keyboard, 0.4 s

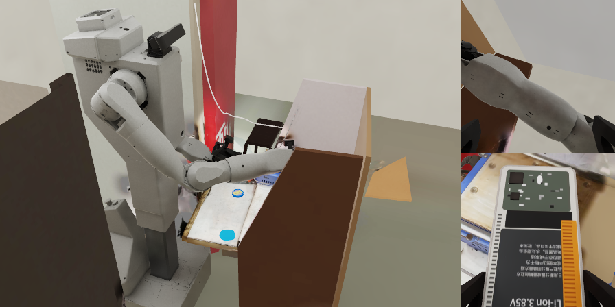R 263 1177 1619, -8 71 70, 99 -1 13, 73. L 7 1104 1639, 44 -70 -55, -86 -52 -3, 89. Camera 1370, 0 56 83, 100 0 0

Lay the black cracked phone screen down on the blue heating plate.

R> a1 f15 w42 x17
